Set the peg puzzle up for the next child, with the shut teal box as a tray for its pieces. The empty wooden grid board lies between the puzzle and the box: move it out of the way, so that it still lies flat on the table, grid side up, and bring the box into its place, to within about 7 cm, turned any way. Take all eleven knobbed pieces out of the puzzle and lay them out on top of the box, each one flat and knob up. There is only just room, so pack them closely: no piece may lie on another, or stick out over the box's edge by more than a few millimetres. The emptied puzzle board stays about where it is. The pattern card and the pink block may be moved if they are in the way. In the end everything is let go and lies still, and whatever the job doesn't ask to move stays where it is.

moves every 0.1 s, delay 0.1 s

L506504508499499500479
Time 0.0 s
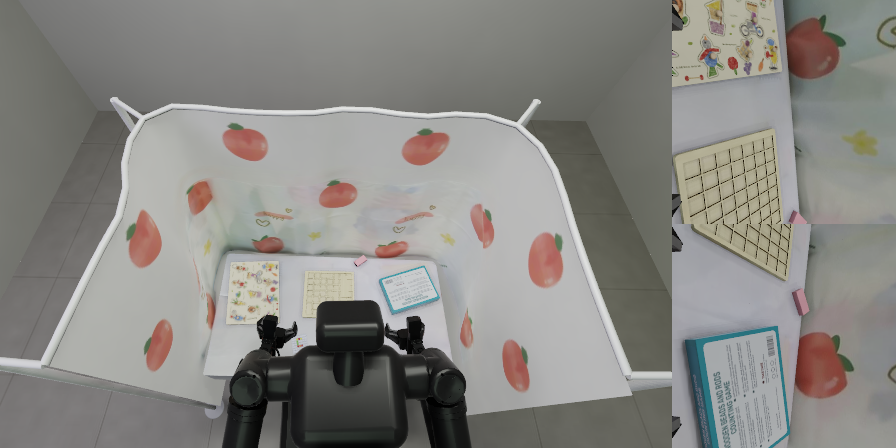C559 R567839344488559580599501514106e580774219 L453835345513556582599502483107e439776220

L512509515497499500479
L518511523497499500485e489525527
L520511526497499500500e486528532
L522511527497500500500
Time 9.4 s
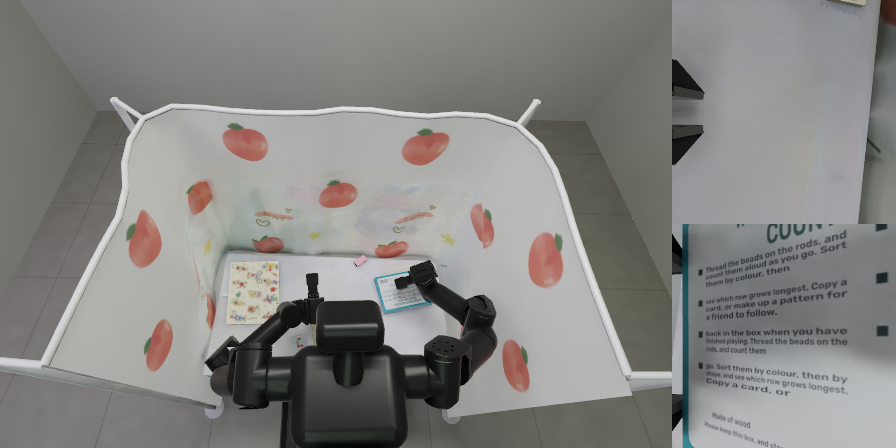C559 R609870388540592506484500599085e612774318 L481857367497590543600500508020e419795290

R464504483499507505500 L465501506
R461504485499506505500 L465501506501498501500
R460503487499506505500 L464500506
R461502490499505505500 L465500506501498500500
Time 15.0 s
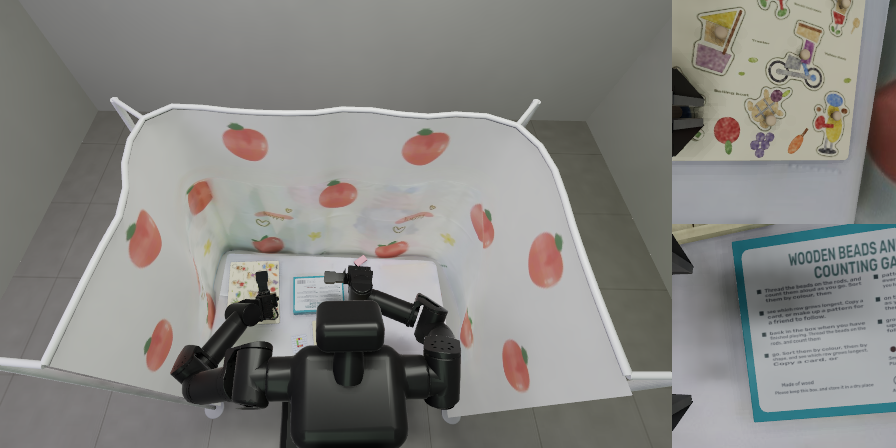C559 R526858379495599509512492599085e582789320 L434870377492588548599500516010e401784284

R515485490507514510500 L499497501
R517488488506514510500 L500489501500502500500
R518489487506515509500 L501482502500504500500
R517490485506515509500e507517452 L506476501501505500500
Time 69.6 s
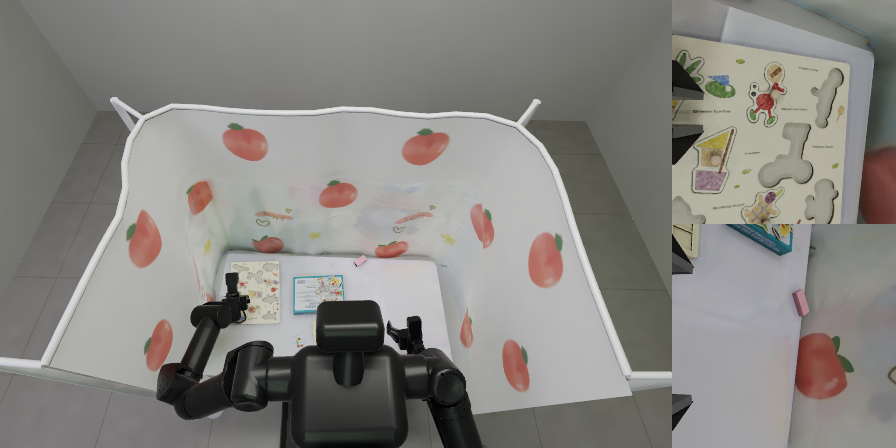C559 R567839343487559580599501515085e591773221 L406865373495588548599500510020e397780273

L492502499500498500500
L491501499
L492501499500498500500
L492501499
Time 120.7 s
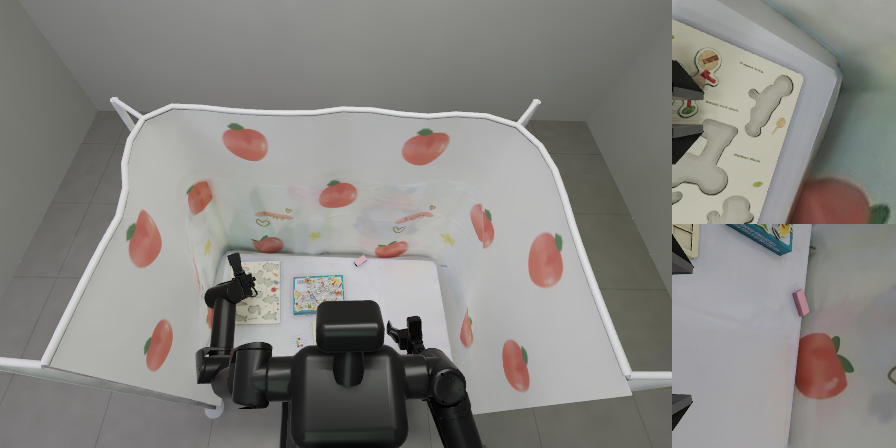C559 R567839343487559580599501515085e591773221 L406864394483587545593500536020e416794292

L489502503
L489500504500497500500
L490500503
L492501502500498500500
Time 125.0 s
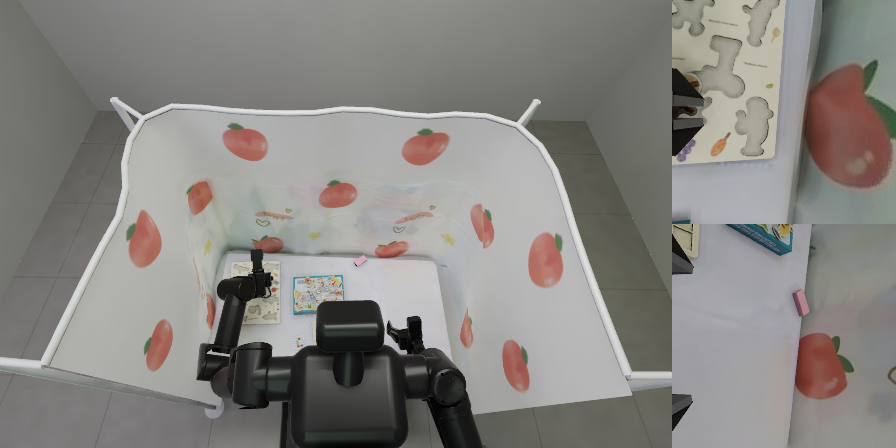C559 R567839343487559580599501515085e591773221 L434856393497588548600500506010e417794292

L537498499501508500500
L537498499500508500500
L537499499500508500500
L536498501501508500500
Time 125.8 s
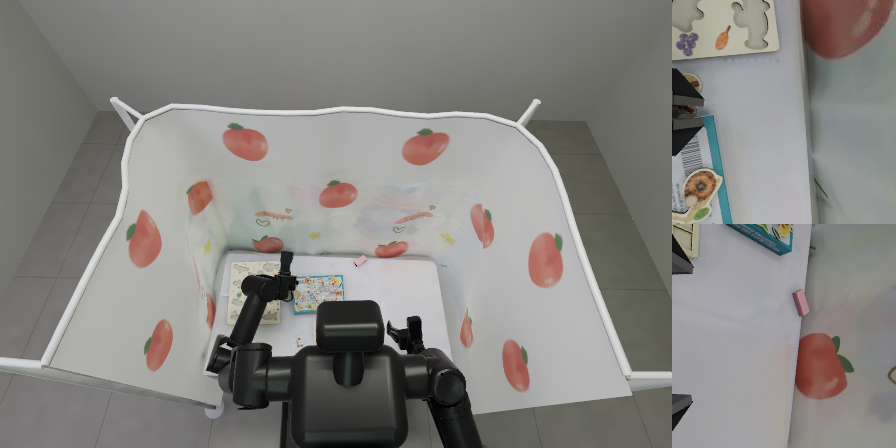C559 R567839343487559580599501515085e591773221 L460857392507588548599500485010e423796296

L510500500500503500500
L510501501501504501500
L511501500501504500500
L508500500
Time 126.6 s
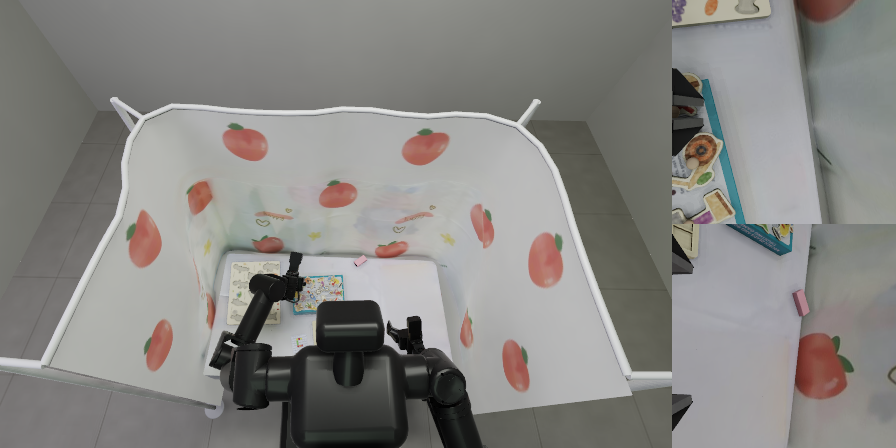C559 R567839343487559580599501515085e591773221 L467858391510588547598500478010e425796298

L504500501500502500500
L500499502
L498499502
L499499502
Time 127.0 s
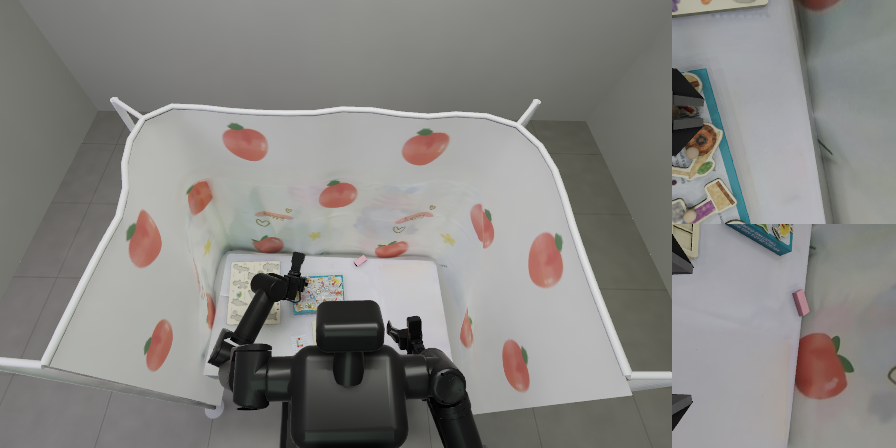C559 R567839343487559580599501515085e591773221 L469858391512588547597500476010e424795299

L499499502
L499499501
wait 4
L500503500
L500506500
L500508498
L500508498
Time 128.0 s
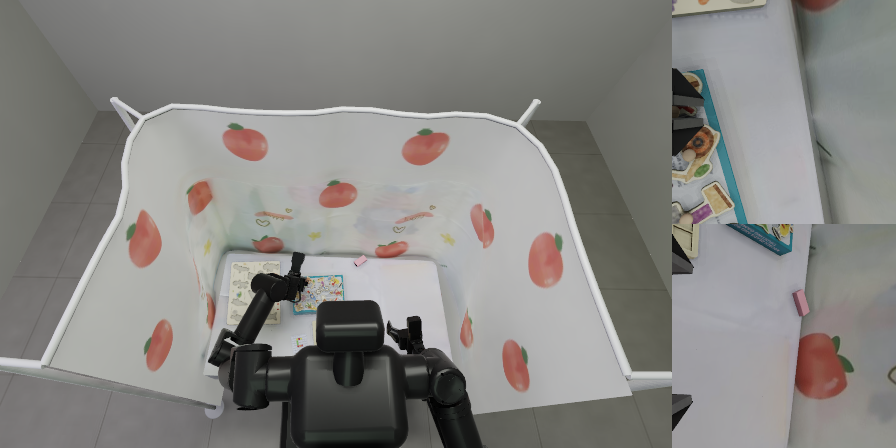C559 R567839343487559580599501515085e591773221 L468859392511587547597500477010e424795299

L500508498
L500508498
L500505498
L500503498
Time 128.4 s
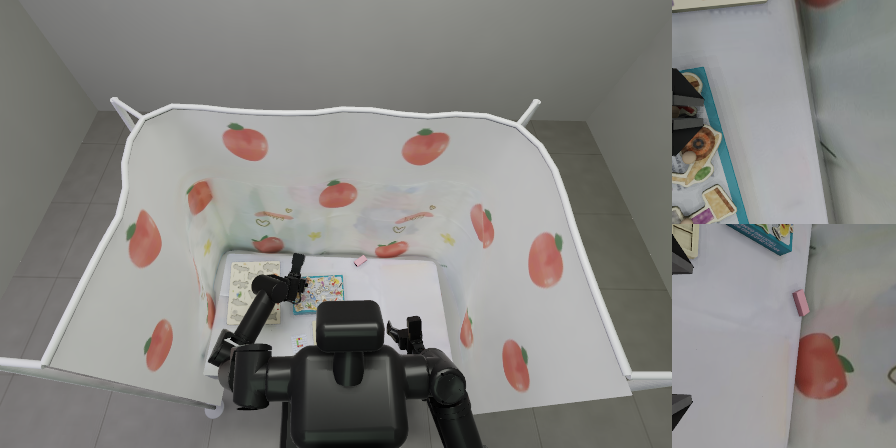C559 R567839343487559580599501515085e591773221 L469861391511587547597500477010e424796299

hold
hold
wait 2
L500501499500500500511
L500501499500500500511
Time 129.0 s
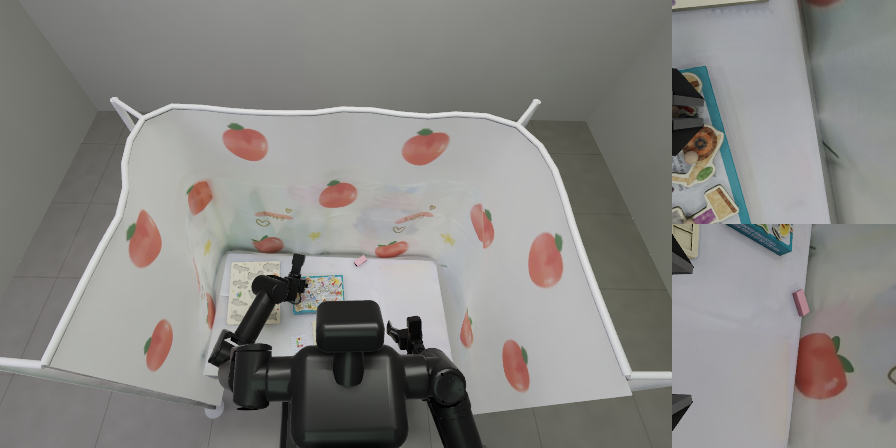C559 R567839343487559580599501515085e591773221 L468862391511587547597500477012e424796298

L500495499501500500508
L500488500503500500500
L499484499504500499500
L497484496504499499500
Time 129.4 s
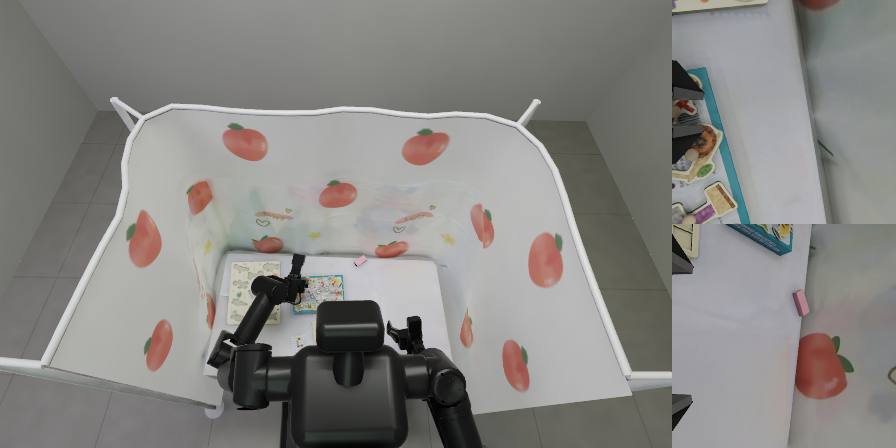C559 R567839343487559580599501515085e591773221 L469858391512586550597500476019e422795296

L493480490506499499500
L491476485508499498500
L486480478509498499500
L485484473509498499500
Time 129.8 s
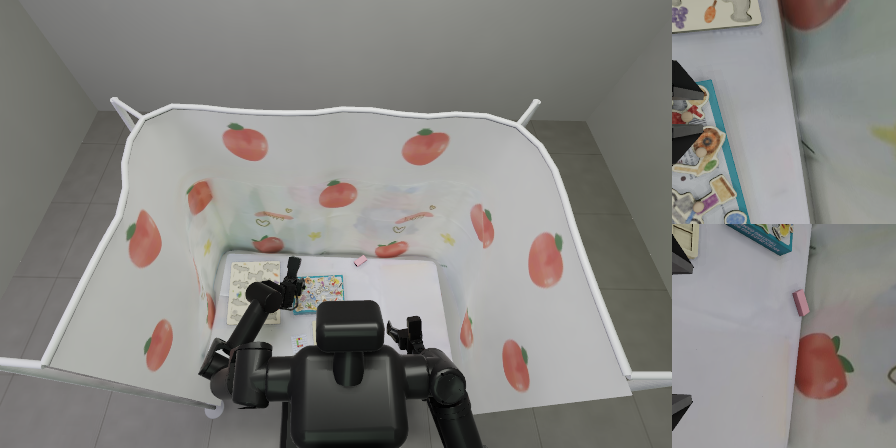C559 R567839343487559580599501515085e591773221 L465849386512579560598501479019e416794286

L484489469507499499500
L483491468505499499500
L481493467506499499500
L482494467507499499500
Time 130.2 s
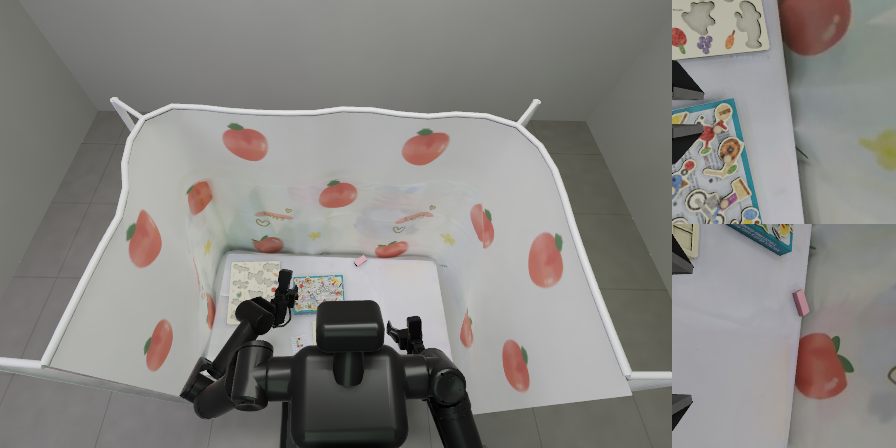C559 R567839343487559580599501515085e591773221 L459843376513571569598501481019e407788270

L482497465506499499500
L483496465506499499500
L484497467505499499500e491475461
L487499471504500499500e496479467
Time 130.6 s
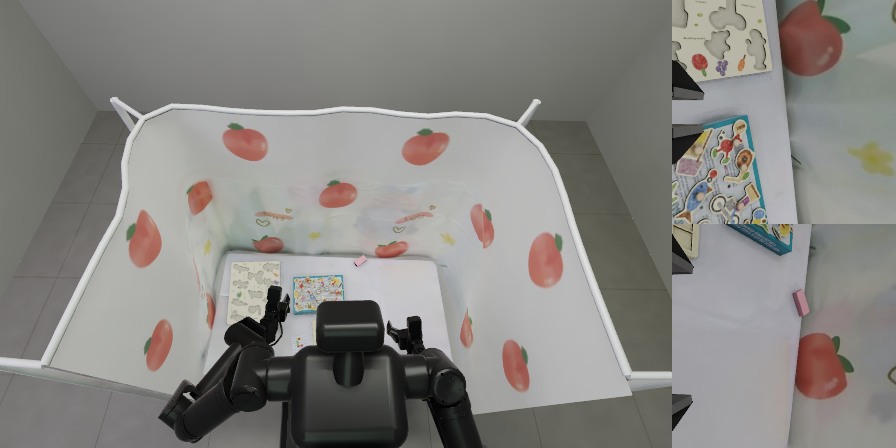C559 R567839343487559580599501515085e591773221 L452840364513563577598502482019e401779255

L489499477503499500500
L493500486
L495499490501500499500
L494496492503500499500
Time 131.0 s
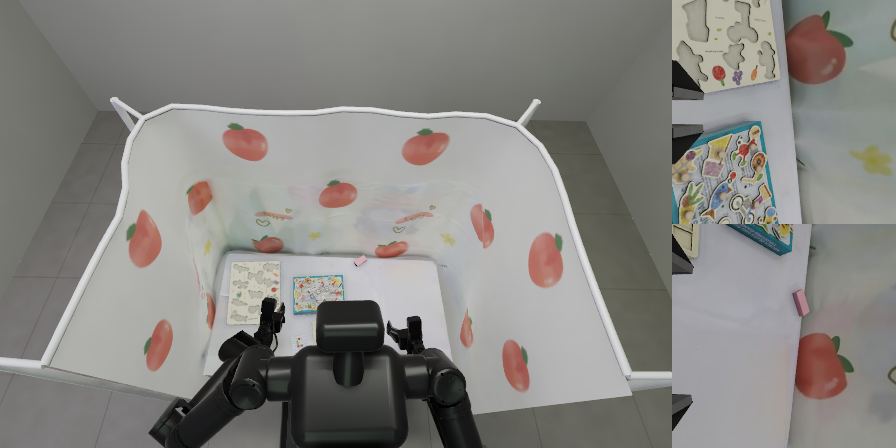C559 R567839343487559580599501515085e591773221 L449839358513560579598501482019e400773246

L494498490
L495499491501499500500
L496498494
L496499494502500500500
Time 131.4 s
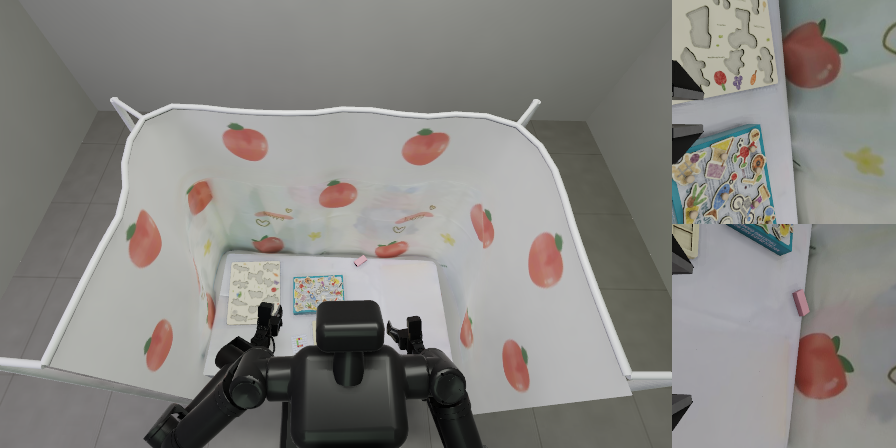C559 R567839343487559580599501515085e591773221 L447838354513558580599502483019e400770243

L496498494
L496499493501499500500
L497499496
L498499498
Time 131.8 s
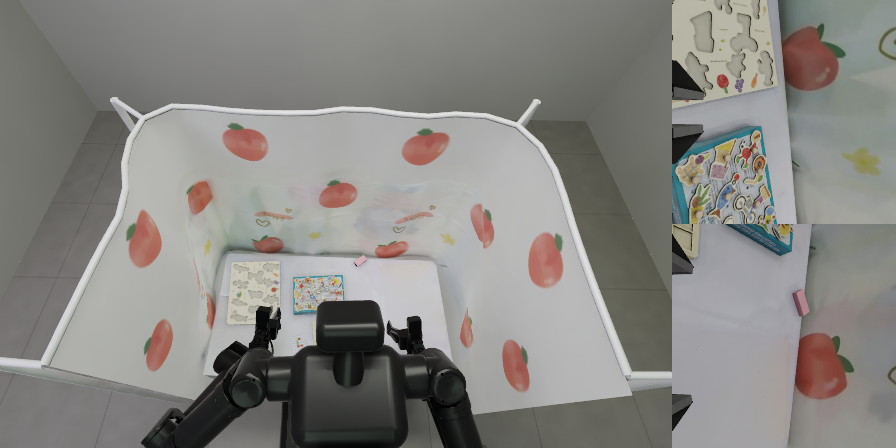C559 R567839343487559580599501515085e591773221 L446838352513556582599502483019e399768241

hold
hold
hold
hold
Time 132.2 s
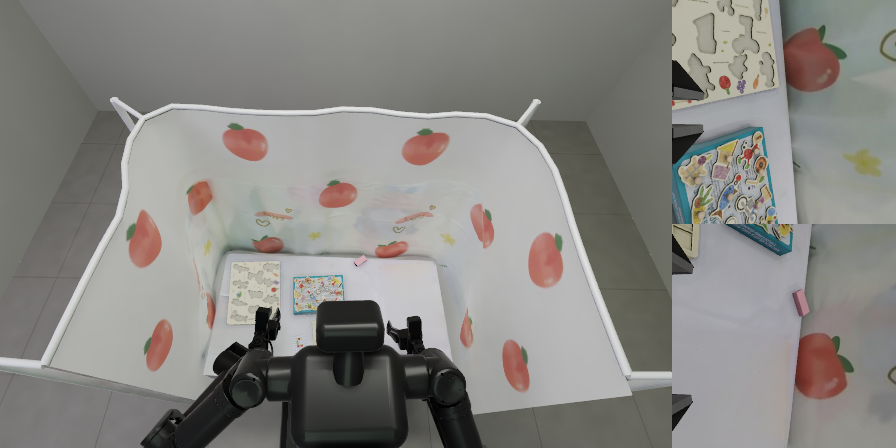C559 R567839343487559580599501515085e591773221 L446838352512556582599502484019e399768240

hold
hold
hold
hold
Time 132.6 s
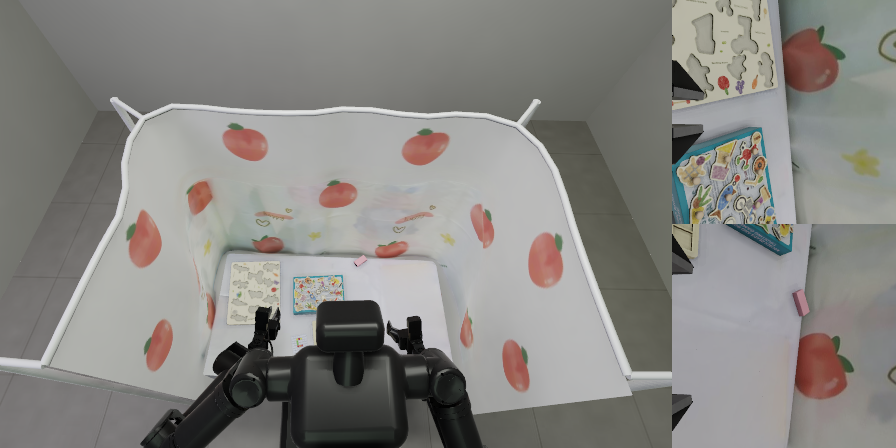C559 R567839343487559580599501515085e591773221 L446838352512556582599502484019e399768240

hold
hold
hold
hold
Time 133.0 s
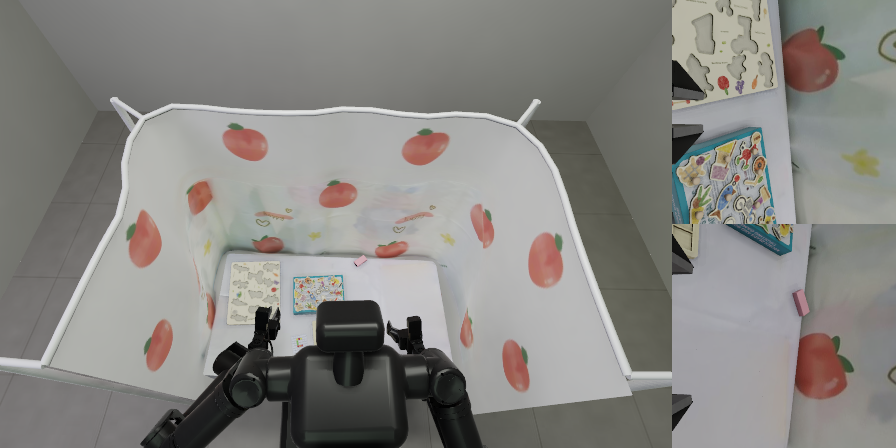C559 R567839343487559580599501515085e591773221 L446838352512556582599502484019e400768240

hold
hold
hold
hold
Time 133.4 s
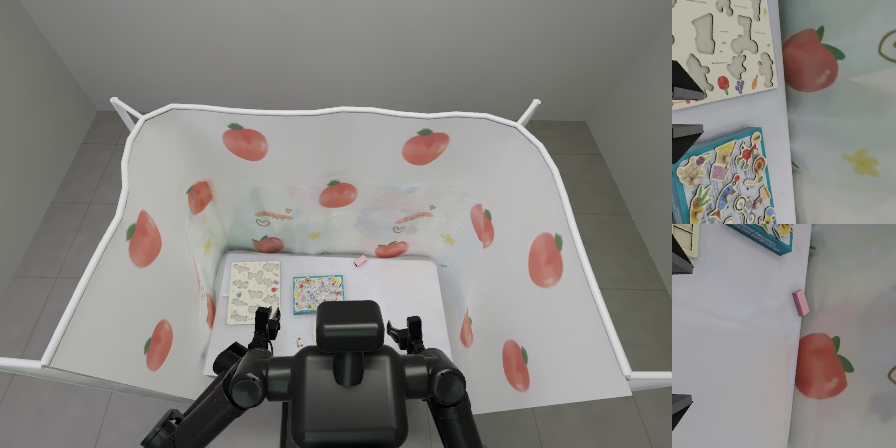C559 R567839343487559580599501515085e591773221 L446838352512556582599502484019e400768240

done
